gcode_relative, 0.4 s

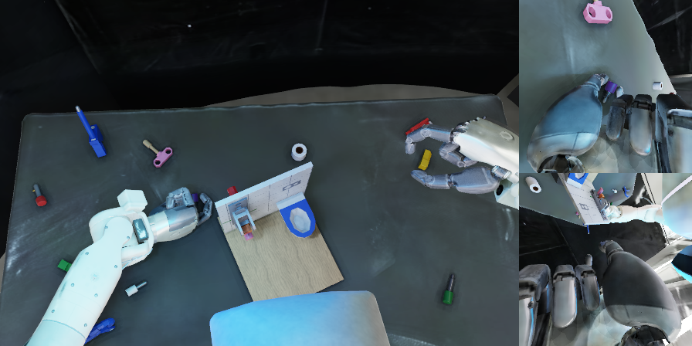R 425 -215 340, 4 78 -63, -97 -13 -22, 28, tips -42 -77 198, -38 -110 197, -20 -77 98, -1 -80 91, 17 -86 81. L 490 184 17, 84 -22 -49, -19 -97 11, 32, tips -46 78 196, -45 117 196, -20 75 101, 1 78 94, 18 84 83. Camera 176 51 1037, 33 -2 -94, -6 -100 0

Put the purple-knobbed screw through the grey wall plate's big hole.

T1 G91 G1 X0.0 Y0.0 Z0.0 A0.0 B0.0 C0.0 S29.9
T2 G91 G1 X0.0 Y-0.2 Z3.8 A0.0 B0.0 C0.0 S0.0
T2 M100 (thumb) 3.6 6.3 -2.8
T2 M100 (index) 2.4 -6.0 -2.3
